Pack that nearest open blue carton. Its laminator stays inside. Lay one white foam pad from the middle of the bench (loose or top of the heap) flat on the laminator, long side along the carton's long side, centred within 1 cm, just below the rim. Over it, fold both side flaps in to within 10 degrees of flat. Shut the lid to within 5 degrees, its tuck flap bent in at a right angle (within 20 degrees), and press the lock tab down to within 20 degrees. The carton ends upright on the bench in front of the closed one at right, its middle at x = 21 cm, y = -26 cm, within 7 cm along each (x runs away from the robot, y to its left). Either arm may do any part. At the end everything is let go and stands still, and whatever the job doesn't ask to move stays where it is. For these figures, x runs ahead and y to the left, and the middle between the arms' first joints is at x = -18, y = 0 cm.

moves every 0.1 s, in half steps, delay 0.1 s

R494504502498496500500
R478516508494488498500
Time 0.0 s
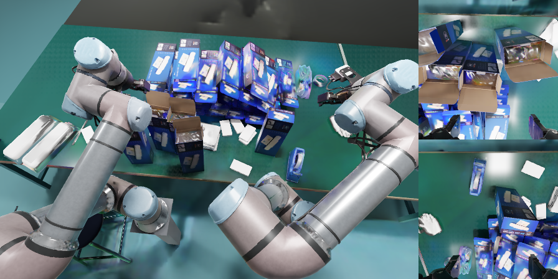C560 R616659381503588547400499509088 L430660397500589546400497507087

R453536517488474497500
R424558526482456495500
R392582530475438492500
R360604530469422490500
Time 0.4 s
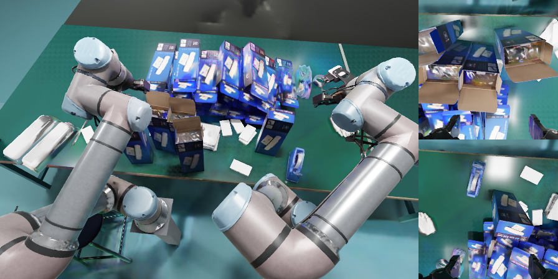C560 R610664384499591542400500497088 L430660397500589546400497507087

R331620526463410487500
R311630516461400483500
R298636501460394479500
R292638485462390477500
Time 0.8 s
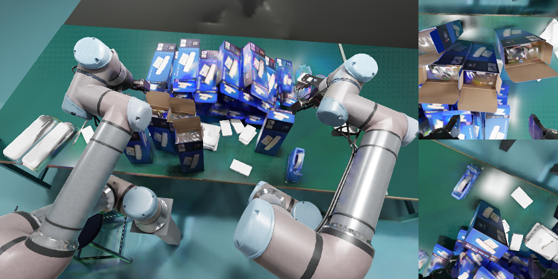C560 R589678387491596526409502460088 L430660397500589546400497507087

R295634469464392475500
R310624458468398474500
R332610450472408476500
R362590452478422478500
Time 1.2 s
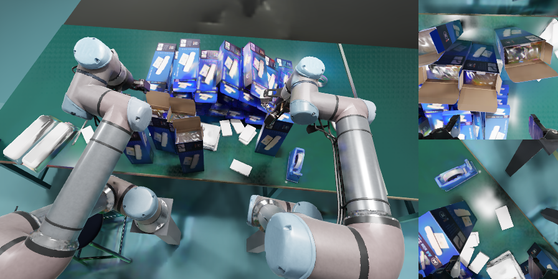C560 R565694383494599508435502424088 L430660397500589546400497507087

R399568459485442483500
R436544473489462489500
R463526483494478494500
R481514491496488496500
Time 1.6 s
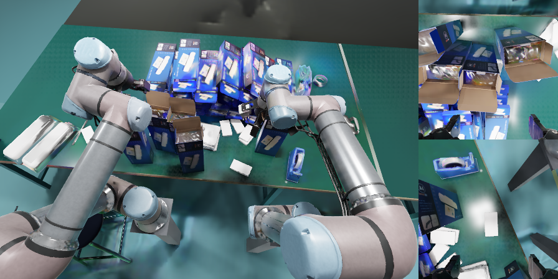C560 R554701379499600501454500411088 L430660397500589546400497507087

R492508497
R496504498
hold
hold
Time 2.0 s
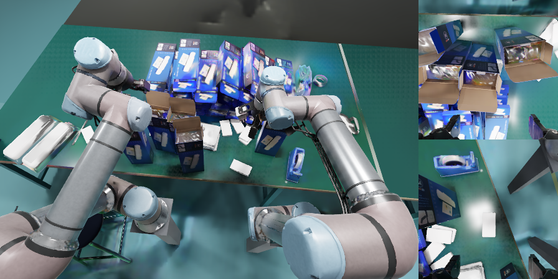C560 R553702378500600500457500410088 L430660397500589546400497507087

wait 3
R500504504
R501522514
R502548530
R501582548
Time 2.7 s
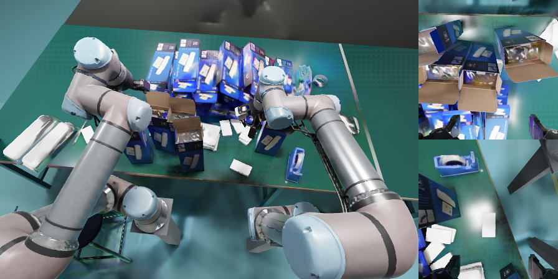C560 R553703379500600500457500410088 L430660397500589546400497507087

R505618562
R505650570
R507682574
R509706568
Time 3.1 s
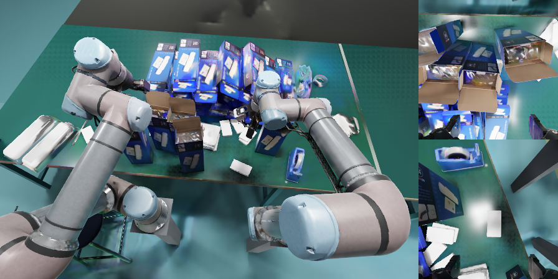C560 R553718387500600500457500410088 L430660397500589546400497507087

R512728557
R515742539
R515748519
R518748497
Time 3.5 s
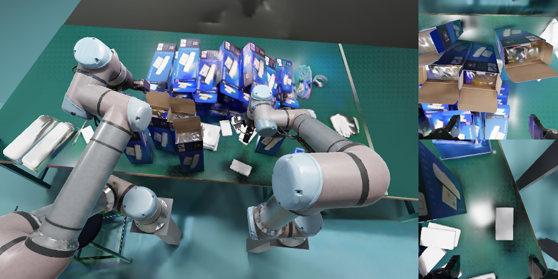C560 R554745394500600500457500410088 L430660397500589546400497507087

R518740477
R519726457
R518708441
R517686429
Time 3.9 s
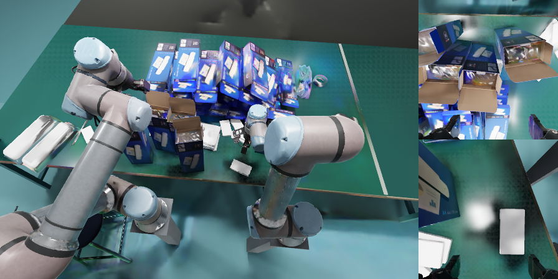C560 R556774392500600500457500410088 L430660397500589546400497507087

R514662423
R512636421
R511610425
R509584435
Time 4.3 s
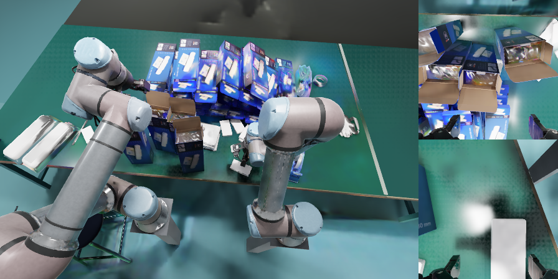C560 R558793383500600500457500410088 L430660397500589546400497507087

R506558451
R506536468
R503520480
R503510488
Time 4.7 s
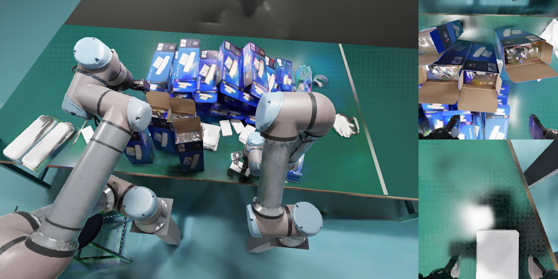C560 R559800378500600500457500410088 L430660397500589546400497507087

R502504494
R502502496
hold
hold
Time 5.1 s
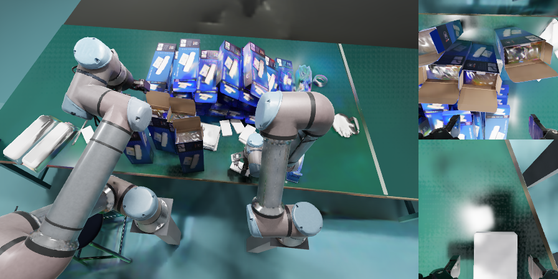C560 R559800377500600500457500410088 L430660397500589546400497507087

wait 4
R500502500 L494490500
R500506500 L486480501
R500508500 L480470501
R500510500 L478468502
R500512500 L476464502
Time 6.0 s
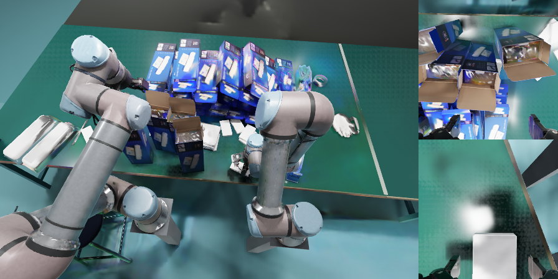C560 R559801377500600500457500410088 L429658397500589546400497507087

R500512500 L476462502
R498514500 L474460502
R498514500 L472460502
R498514500 L472460502
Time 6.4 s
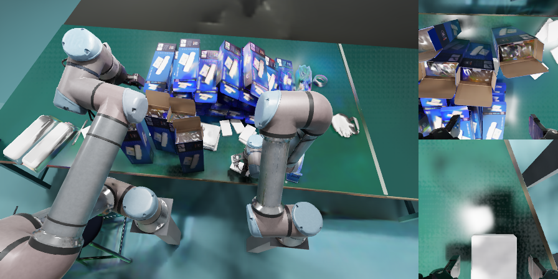C560 R559802377500600499457500410088 L426653397500589546400497507087

R498512500 L476466502
R500512500502500500495 L476466502
R500512502502500500495 L476464504
R500512502500500500495 L474462504
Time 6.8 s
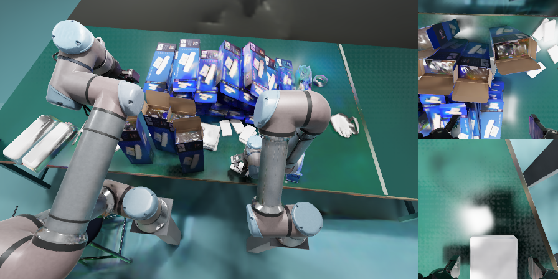C560 R559804377500600500457500410088 L423649397500589546400497507087

R500514500 L474460504
R500514500 L474458502
R500512502 L478466502
R500508502 L478466502
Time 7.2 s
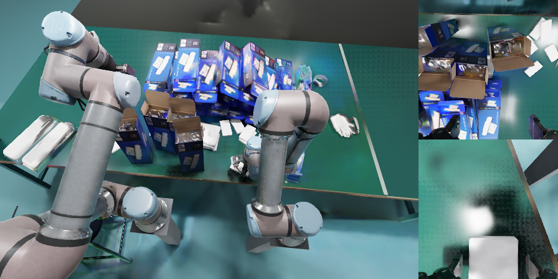C560 R559806376500600499457500410083 L420644398500589546400497507087

R500506502 L478468502
R500504502 L478468502
L478468502
L480470501
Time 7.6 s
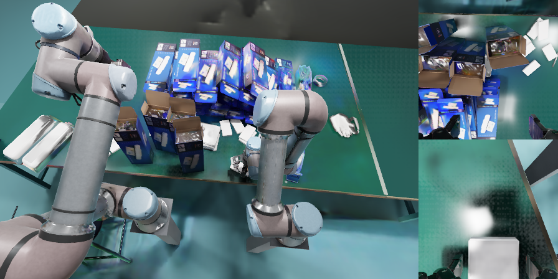C560 R559806376500600499457500410083 L417640398500589546400497507087

R500502502502500500460 L486478501
R500500500502500500460 L490486501
R500500500500500500460 L494492500
L496496500
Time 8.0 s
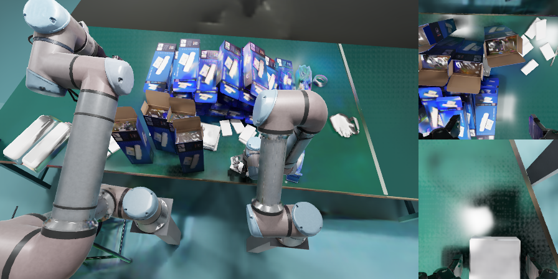C560 R559807377500600500457500410071 L416638398500589546400497507087

R500500496500500500470
R500500496500500500484
R500500498500500500486
R500500500500500500486
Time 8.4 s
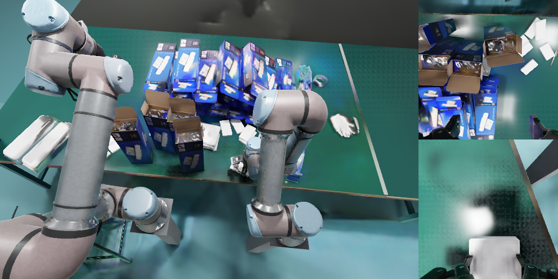C560 R559807377500600500457500410055 L415637398500589546400497507087

R500500500500500500486
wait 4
R500494500
R500488500
R500484500
R498480502
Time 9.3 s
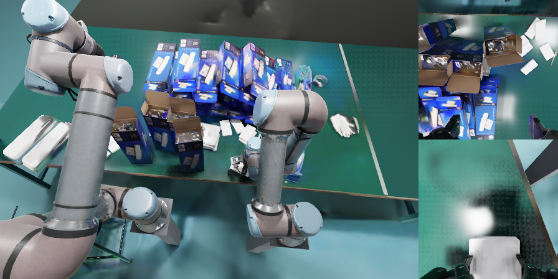C560 R559806376500600500457500410055 L415637398500589545400497507087

R498480502
R500480502
R500482500
R500482500
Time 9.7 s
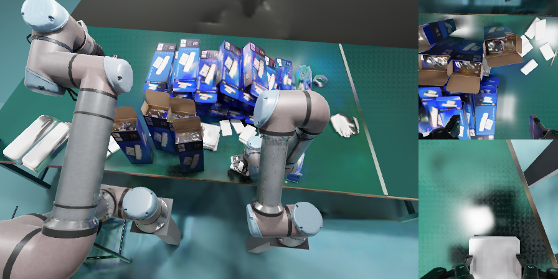C560 R559804377500600500457500410055 L415637398500589545400497507087

R500484500
R500486502
R500488502
R500488502
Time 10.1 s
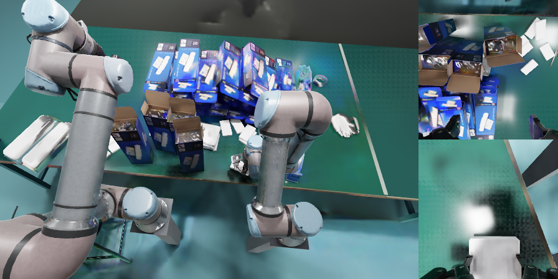C560 R559802377500600500457500410055 L415637398500589545400497507087

R500488500
R500490500
R500490500
R500490500
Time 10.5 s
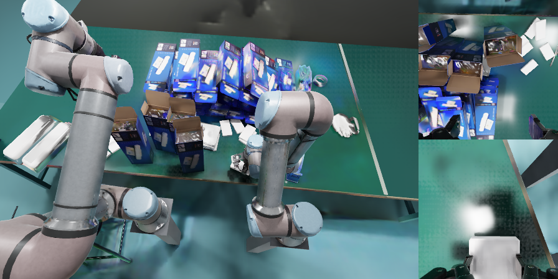C560 R559801376500600500457500410055 L415638398500589545400497507087

R500490502
R500490502
R500490502
R500490502
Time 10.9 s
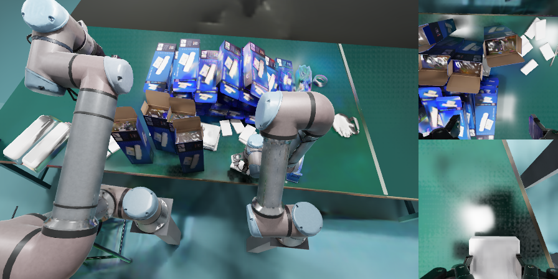C560 R559800377500600500457500410055 L415637398500589545400497507087

R500490500
R500492500
R500494500
R500496500
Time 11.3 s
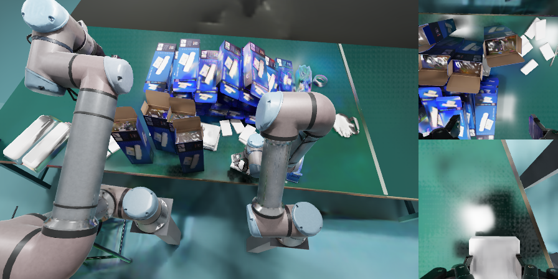C560 R559799377500600500457500410055 L415637398500589545400497507087

hold
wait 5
R498496504
R491482517502496498490
R481462536504490496490
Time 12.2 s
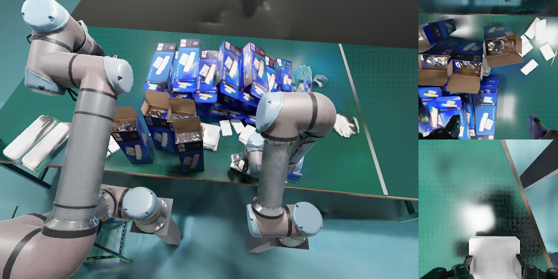C560 R559798377500600500457500410055 L415637398500589545400497507087

R468432558508482493490
R452400578511474491490
R434362589513466489490
R416324592515460487490
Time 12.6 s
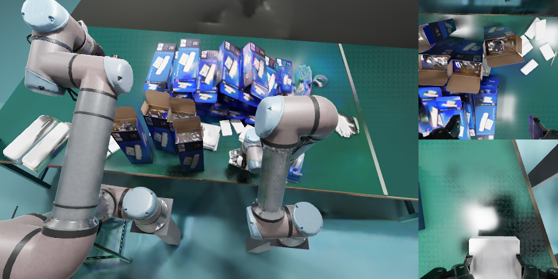C560 R555790384503600503464504407055 L415637398500589545400497507087

R400286587519456485490
R418324564515464489490
R409298549517462489490
R404272529517462489490
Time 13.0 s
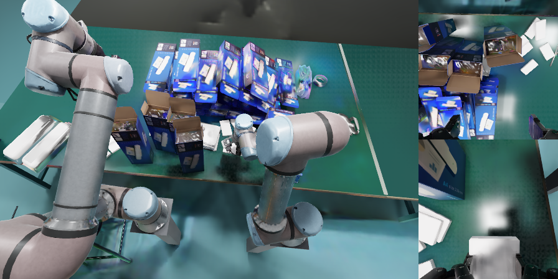C560 R544767394507599511480512403055 L415637398500589545400497507087

R423314518513470491490
R416282502515466489490
R416260480517464489490
R434306479513470491490
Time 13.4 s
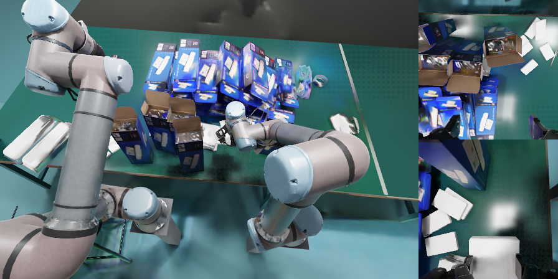C560 R534742395510598518495519402055 L415637398500589545400497507087

R435286459515468491490
R442280442516468493490
R446272426516468493490
R456280417516470493490
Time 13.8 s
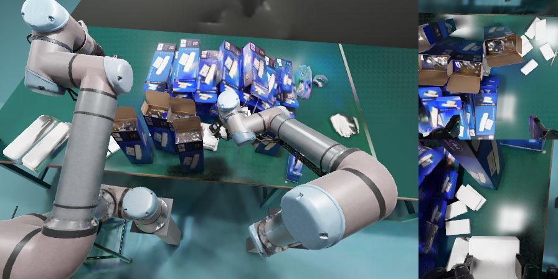C560 R526716390510596526509525404055 L415637398500589545400497507087

R468310420514474493490
R479358435510480495490
R489408457508488497490
R494446474504492498490
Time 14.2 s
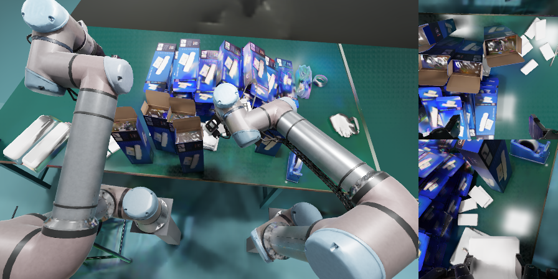C560 R522695381510594532519530406055 L415637398500589545400497507087

R497472486
R498486494
R498492498
R498496500
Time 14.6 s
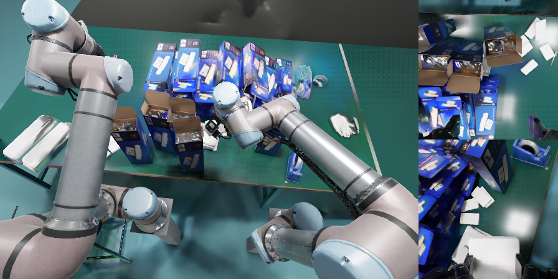C560 R522692380510594533521530407055 L415637398500589545400497507087

hold
hold
hold
hold
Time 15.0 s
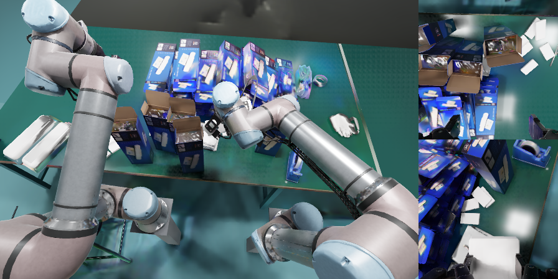C560 R522691380510594533521530407055 L415637398500589545400497507087

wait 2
R478502504
R422508510
R346520509
R276536502
R242552487
R292546483
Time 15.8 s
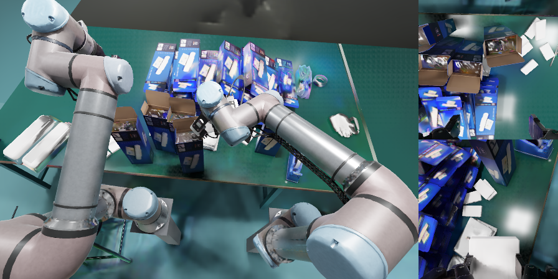C560 R503694381510594533521530407055 L415637398500589545400497507087

R330542476
R392530482
R435518487
R465510492
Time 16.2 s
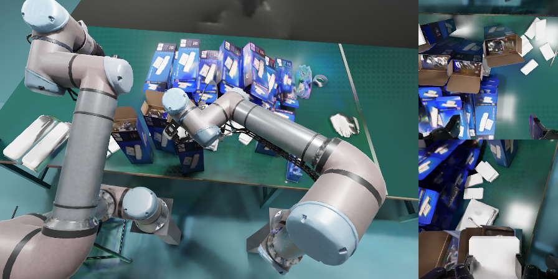C560 R483698379510594533521530407055 L415637398500589545400497507087

R484506497
R492502499
hold
hold
